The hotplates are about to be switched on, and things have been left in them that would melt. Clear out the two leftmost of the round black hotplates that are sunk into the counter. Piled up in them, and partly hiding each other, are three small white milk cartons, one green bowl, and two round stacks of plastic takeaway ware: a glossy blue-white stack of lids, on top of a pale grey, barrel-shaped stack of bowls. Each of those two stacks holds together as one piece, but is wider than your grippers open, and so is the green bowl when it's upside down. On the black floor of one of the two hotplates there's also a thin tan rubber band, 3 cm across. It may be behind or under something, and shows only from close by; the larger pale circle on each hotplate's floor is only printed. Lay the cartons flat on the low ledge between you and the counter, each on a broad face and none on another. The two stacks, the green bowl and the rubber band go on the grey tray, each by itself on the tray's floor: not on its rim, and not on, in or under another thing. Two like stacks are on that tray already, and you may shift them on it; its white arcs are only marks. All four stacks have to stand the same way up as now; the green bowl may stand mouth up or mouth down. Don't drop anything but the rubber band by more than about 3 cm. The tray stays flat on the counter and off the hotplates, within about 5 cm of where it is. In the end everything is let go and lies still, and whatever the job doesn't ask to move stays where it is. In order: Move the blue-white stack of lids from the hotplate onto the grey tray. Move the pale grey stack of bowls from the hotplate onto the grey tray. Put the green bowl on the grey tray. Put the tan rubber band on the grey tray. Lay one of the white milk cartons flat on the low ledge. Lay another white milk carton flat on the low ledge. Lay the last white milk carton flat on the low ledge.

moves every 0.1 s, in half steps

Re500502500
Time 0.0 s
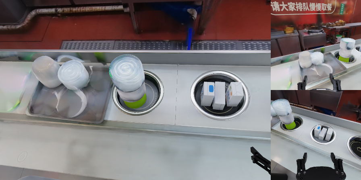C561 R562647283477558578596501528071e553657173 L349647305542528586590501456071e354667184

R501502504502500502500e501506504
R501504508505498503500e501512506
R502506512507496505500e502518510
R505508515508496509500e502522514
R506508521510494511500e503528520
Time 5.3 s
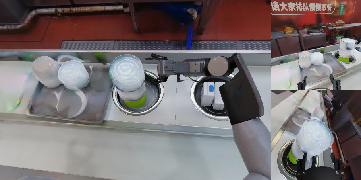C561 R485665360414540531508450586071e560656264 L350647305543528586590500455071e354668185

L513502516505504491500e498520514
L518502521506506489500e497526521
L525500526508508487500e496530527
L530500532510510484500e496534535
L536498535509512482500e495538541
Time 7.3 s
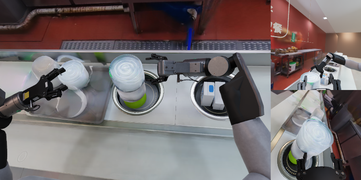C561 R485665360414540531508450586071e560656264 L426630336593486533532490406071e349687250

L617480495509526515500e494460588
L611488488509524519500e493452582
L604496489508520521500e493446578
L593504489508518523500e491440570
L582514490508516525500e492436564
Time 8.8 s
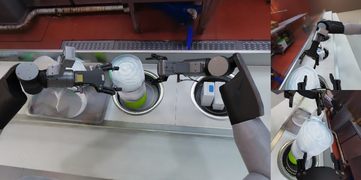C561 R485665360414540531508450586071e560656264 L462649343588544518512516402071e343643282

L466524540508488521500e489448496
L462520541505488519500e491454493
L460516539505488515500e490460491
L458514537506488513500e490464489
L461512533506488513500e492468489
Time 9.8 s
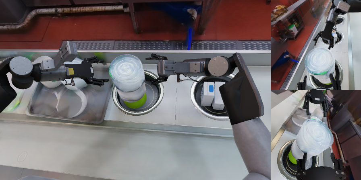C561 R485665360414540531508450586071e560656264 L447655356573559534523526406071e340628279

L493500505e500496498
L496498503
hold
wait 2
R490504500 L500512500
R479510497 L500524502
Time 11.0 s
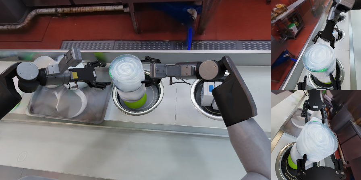C561 R478668360414540532509450586071e559657264 L447663357573559535524526406071e339630279

R495506495 L518522501
R498500498 L524520500
R496500499 L522518498
R496500499 L520516499
R496502499 L518514499
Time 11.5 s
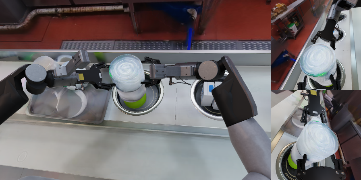C561 R478668360414540532508450586071e560656264 L451666358573559535524526406071e341631281

R498502498 L516514499
L514510500
R494500499500500498493 L514508500500500502493
R489500498500500498493 L514504500500500502493
R485500496 L514504500500500500495
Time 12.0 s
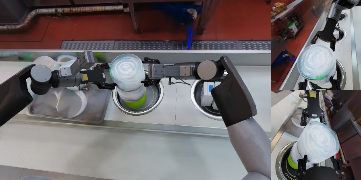C561 R478668360415541532509450586065e560656264 L454668358572559535524526407065e343631283

R483500495 L514502498
R483500493e500490502 L513502496
R483498493e503490504 L513500496
R486496490 L513496494
R486484488 L513484492
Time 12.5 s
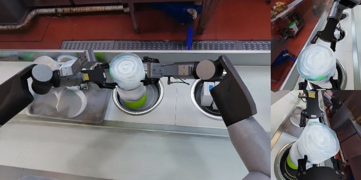C561 R477668361415541533510450586065e560655264 L454668359572560536525526407065e344631283

R486474488 L513472492
R486474490 L513470494
R488484492 L513478496
R486494490 L513488494
R486496490 L513490494
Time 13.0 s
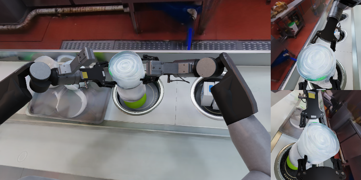C561 R477665361415541533510450586065e560654265 L454666359571560536525526407065e343630283

R486496490 L513490494
R486496490 L513490494
R488496490 L513490494
R488496490 L513490494
R486496490 L513490494
R486496490 L513490494
R486496490 L513490494
R486496490 L513490494
R486496490 L513490494
R486496490 L513490494
R476496488 L502490489
R465496484 L490490488
R457496483 L482490487
R455498483 L482490487
R455500483 L481492485
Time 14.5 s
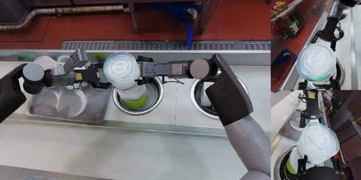C561 R472664360415541533510450586065e559654265 L449665358572560536525526407065e341630280

R456500481 L481492485
R456500481 L481492485
R463500484 L490494488
R463500484 L488494488
R459500483 L486494486
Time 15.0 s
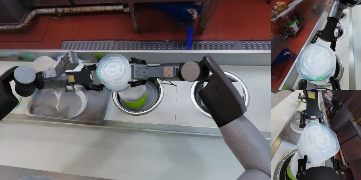C561 R465664358415541533510450586065e558654267 L442665356572560536525526407065e337631275

R456500481 L481492485
R456500481 L481494485
R456500481 L483494485
R456500481 L483494485
R456500481 L483492485
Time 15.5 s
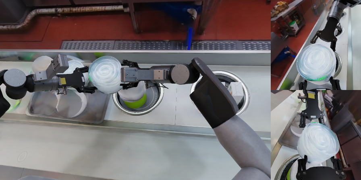C561 R458664356415541533510450586065e556655268 L434665354571560536525526407065e333631269

R463500482 L488492488
R464500482 L490494488
R461500482 L486494486
R456500481 L481494485
R456498481 L481494485
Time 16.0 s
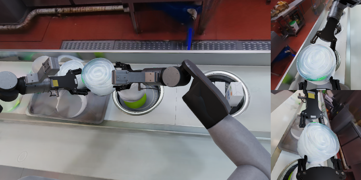C561 R451664354415541533510450586065e554656270 L428665352572560536525526407065e330631265

R458498481 L484492487
R458498481 L484492487
R458498481 L484494487
R463498482 L488494488
R463500482 L488496488
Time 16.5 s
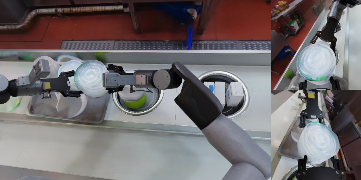C561 R445664353415541533510450586065e552657272 L421664351572560536525526407065e328632259

R461500482 L486496488
R459502483 L484498488
R457502483 L482498489
R456502481 L482498489
R456500481 L482498489
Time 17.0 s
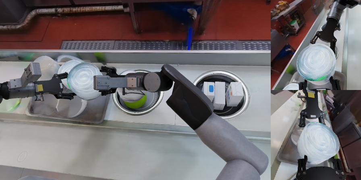C561 R437665352415541533510450586065e549658275 L414665349572560536525526407065e327632255

R456500481 L482500489
R464500482 L488498490
R465504484 L490502491
R461508486 L487506494
R459510487 L483510495
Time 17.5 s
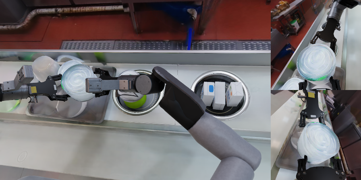C561 R431666351415541534510450586065e545659277 L408666349572560536525526407065e325633251

R459512487 L483510493
R459512487 L483510493
R459512487 L485510494
R459512487 L485510494
R467508487 L491506493
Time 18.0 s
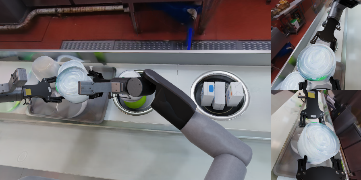C561 R424668351415541533509450586065e541660279 L401669349572560536525526407065e325634248

R467510487 L491508495
R466512489 L489510496
R462516490 L487514496
R462516490 L487514496
R462516490 L485514496
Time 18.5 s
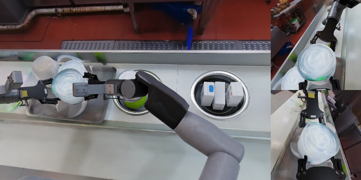C561 R418672352415541533509450586065e537661281 L395672349572560536525526407065e324634247

R462516488 L485514496
R462516490 L488514498
R468512489 L493510497
R468510489 L493508497
R466512489 L489510496
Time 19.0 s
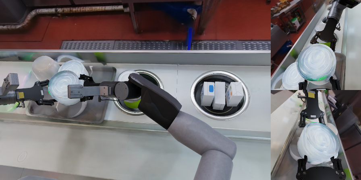C561 R413675352415541533509450586065e533663283 L390676350572560536525526407065e324634246

R462514488 L487514496
R462516488 L487514496
R462514490 L488514498
R462514490 L488512498
R462514490 L488514498
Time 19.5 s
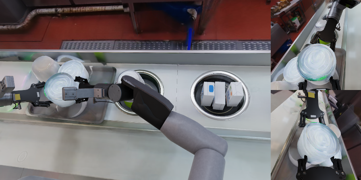C561 R406679353415541533509450586065e527664284 L383679350572560536525526407065e324634245

R470510489 L493510497
R470510489 L493510497
R466512489 L491510497
R462514490 L488514498
R462514490 L488514498
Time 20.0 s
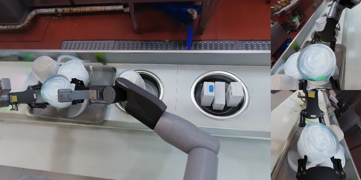C561 R401682353415541533509450586065e523665285 L377683350572560536525526407065e324635245

R462514490 L488514500
R464514490 L488514500
R464514490 L490514500
R470510491 L496510499
R470510491 L496510499
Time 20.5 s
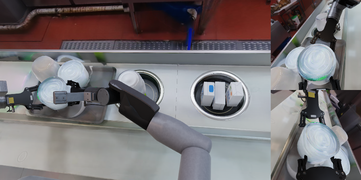C561 R395686353415541533509450586065e517666286 L372686351571560536525526407065e324635246

R466510491 L492510501
R464512490 L490514500
R464512490 L490514500
R464514490 L490514500
R462514492 L488514502
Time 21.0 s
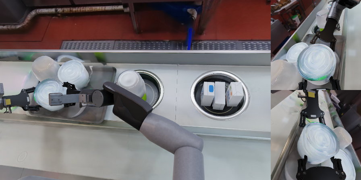C561 R389690354415541533509450586065e512667287 L365690351572560536525526407065e325635247

R464512492 L488514502
R470508491 L496510501
R472512490 L500514500
R472516490e482494503 L498518500
R470520489e480494503 L496522501
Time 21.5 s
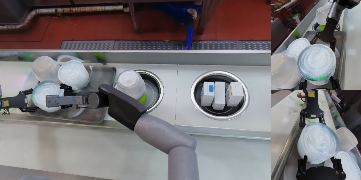C561 R384694354415541533509450586065e507667287 L360694351571560536525526407065e325635249

R470518491 L496522501
R470518491 L496522501
R470518491 L496522501
R472516490 L498520500
R478512489 L506516501
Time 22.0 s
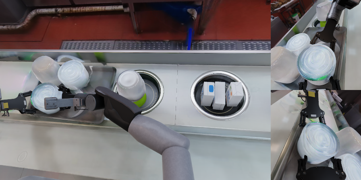C561 R379699355415542533509450586065e502667287 L356699352571560536525526407065e326636252

R486510488 L512514500
R500502490500496502505 L504508499500504498506
R512500490500496502505e521494505 L491504497500504500506
R523502494e531492503 L481502497
R533502503 L473502498
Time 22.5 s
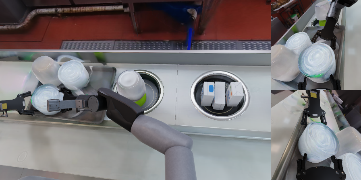C561 R381700353414541531508450586069e505667287 L353700351572559535524527407070e326637254

R529500505 L478502500
R515488504 L490492500
R506476501 L500480500
R502466500 L502468502
R502466502 L501466504
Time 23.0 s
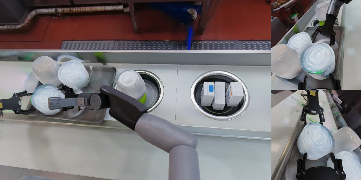C561 R384696353414541531507450586069e508665288 L351696351572560535524526406070e326636253

R502468502 L501466504
R502470502 L502470502
R503470504 L502470502
R503468504 L502468500
R502468502 L500466502
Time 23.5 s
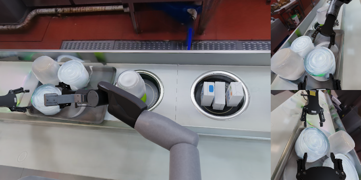C561 R384689353414541531507450586069e509662289 L351689351572560535524526406070e326635252

R502468502 L500466502
R502468502e508476509 L502468502
R503468504e508474509 L502470502
R503472504 L500470502
R502470502 L500468502
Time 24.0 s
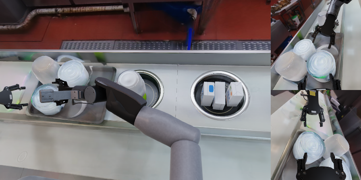C561 R384681353414541531507450586069e510658291 L351682351572560535524526406070e325634251

R502468502 L500466502
R503466504 L502466502
R503468504 L502466502
R502470502 L502472500
R502480502 L500482500
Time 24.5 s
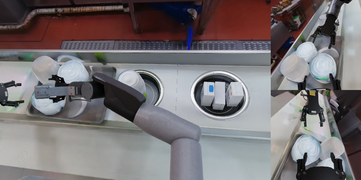C561 R384674354414541531507450586069e510655292 L351675351572559536524527407070e325633250

R502492502 L500490500e500486502
L500496502
L500496502
hold
hold
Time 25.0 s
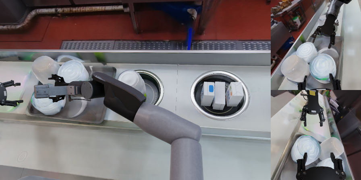C561 R384674354414541531507450586069e510655292 L351674351572559535524526407070e325631250

hold
hold
hold
hold
R513504506498502498500e508496501
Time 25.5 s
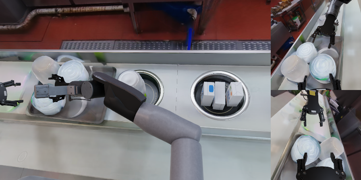C561 R384674354414541531508450586069e511654292 L351674351572560535524526406070e325630250

R550514520492502491500e529486501
R604524539485504484500e555468501
R658522559479508481500e581452497
R702510566474512480500e597440488
R727484558471514485500e606432476
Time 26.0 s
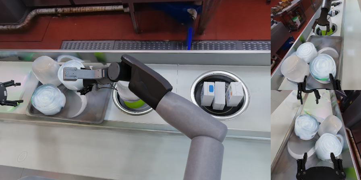C561 R417678362421557523505468595069e527645290 L351674351572560535524526406070e325630250

R738454541468516491500e609426462
R737430523469518497500e607428450
R719412502472518505500e599436439
R694404486478514512500e586446435
R662408475482512515500e571458438
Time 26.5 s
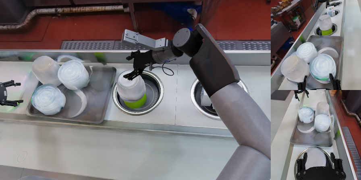C561 R466661362422560515514493599069e550630278 L351674351572560535524526406070e325630250

R622426476488510512500e550470449
R572454484493506507500e529484469
R530482495e510494488
R506498501
hold
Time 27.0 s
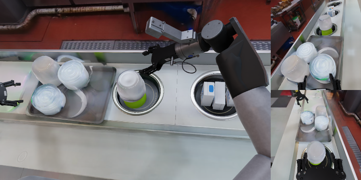C561 R482651358418556515519500598069e557626271 L351674351572560535524526406070e325630251

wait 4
L509496507500500498500e501496504
L536488524499498496500e504494512
L573480549499494492500e506494523
L616476562498492488500e510496533
L649482564494492489500e513498542
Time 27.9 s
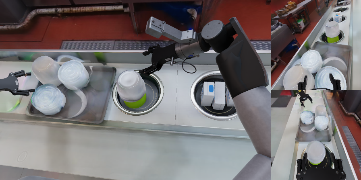C561 R482651358419556515519500598069e557626272 L368669362574555539531524408070e327629256

L676492558490494489500e519504552
L696506542488494490500e522512559
L704522519484494490500e526522559
L704534492481494493500e528532558
L691540468479496497500e529542554
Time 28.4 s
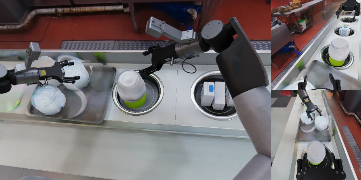C561 R482651358419556515519500598069e557626272 L415672370574555540542509410070e333634269

L672542447482498501500e530548548
L646536437485500505500e529550540
L616530432487502504500e528550532
L589522439490502504500e522546523
L559518452495500505500e516536513
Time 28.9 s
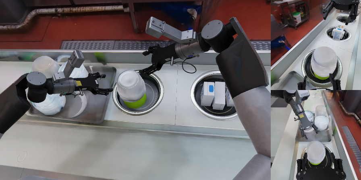C561 R482651358419556515519500598069e557626272 L444680357570562534543501410070e339644277

L535508468e509524507
L514502486e504510501
L501502496
hold
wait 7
R500512500 L502502502
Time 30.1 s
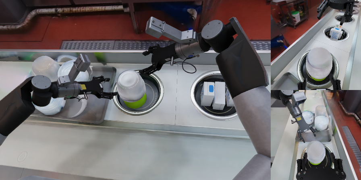C561 R482651358419556515519500598069e557627271 L447681354570563534543501410070e340647278

R500524500 L506502501
R500534498 L508504501
R502536498 L508504501
R502534498 L508504501
R502534498 L508504501
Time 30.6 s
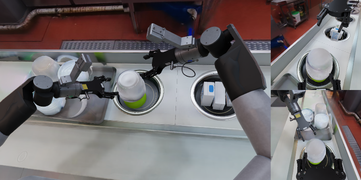C561 R482658358418556516519500598069e557629271 L448681354570563534543501410070e341647279

R500524498 L506504499
R500526498e502496498 L506504501
R500528500e502496498 L506504501
R504534499 L508506501
R502530500 L508506501
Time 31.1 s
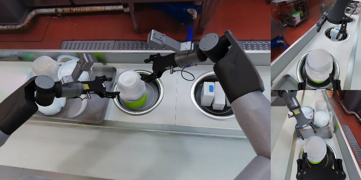C561 R482664359419556516519500598069e558630271 L450681354570562534543501410070e342648280

R502534498 L508506499
R500534498 L508506499
R500524498 L506506499
R499524496 L506506499
R500528498 L506506501
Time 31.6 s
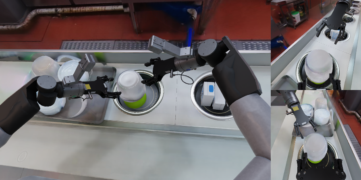C561 R482670358418556516519500598069e558632271 L451682354570562534543501410070e342648280

R502536498 L508506501
R502536498 L508506501
R502534498e500500500 L508506501
R502534498e500500500 L508506501
R502522500 L506504499
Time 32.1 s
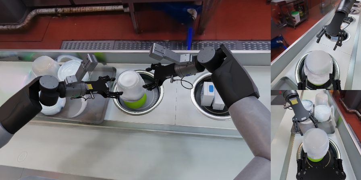C561 R482677358419556515519500598069e558633271 L452683355570562534543501410070e343649281

R490516500 L506504499
R481520497 L506506501
R477522494 L508506501
R477520494 L508506501
R479518493 L508504499
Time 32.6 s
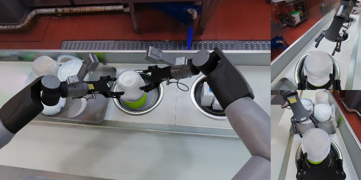C561 R478681358419556516519500598069e557635272 L454683355570562534543501410070e344649282

R479518493 L506504499
R481516493 L506506499
R487512494 L504504499
R487506496500498500494 L510504500498500500494
R485504496500500500494 L514502502498500500494
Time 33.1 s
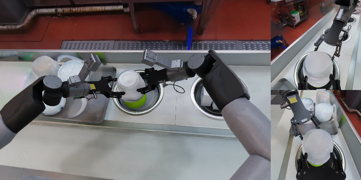C561 R475684358419556516519500598067e556635273 L455684355570563534544501410067e345650283

R483502495 L516500501
R487502494 L514500500
R487500492 L513498496
R486496490 L513496494
R486486488 L513484494
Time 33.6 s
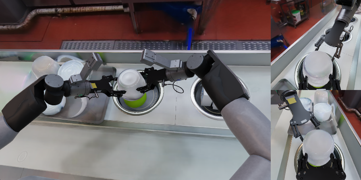C561 R475684359420557517521500598065e556635273 L455684356569564535544501410066e346650284

R486474488 L513472494
R486464490501494504500 L513462496
R487468492501494504500 L512466496
R487482492 L512478496
R486490490 L512488496
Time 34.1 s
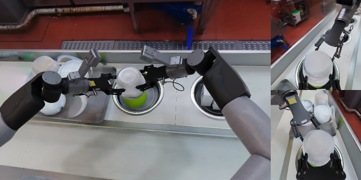C561 R475679358419557517521500598065e556634273 L455680356569564534544500410066e346648284

R486494490 L511490494
R486494490 L511490494
R486494490 L512490496
R486494490 L512490496
R486494490 L511490494
R486494490 L511492494
R486494490 L512492496
R486494490 L512492496
R486494490 L512490496
R486494490 L512490496
R486494490 L512492496
R475494494 L500492498
R463496496 L488492500
R455496499500494502500 L480494503
R455496499500494502500 L480496503502500498500
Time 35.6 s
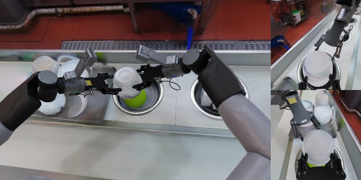C561 R471679360419557516520500598065e554634275 L451680357569564535545500410066e344648283

R455498499500494502500 L480496503
R455498497500494502500 L482496501
R455500497500494502500 L482496501500500498500
R455498497498494502500 L482496501
R455498497499494504500 L482496503
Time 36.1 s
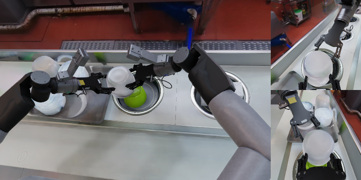C561 R463680361419557515518500598065e550634279 L444680359568564536546501411066e341646279

R455498497501494504500 L480496503502500498500
R455498497500492502500 L480498501
R455498497500492502500 L480496501
R455498497500494502500 L482498501500500498500
R455500497498494502500 L482498503
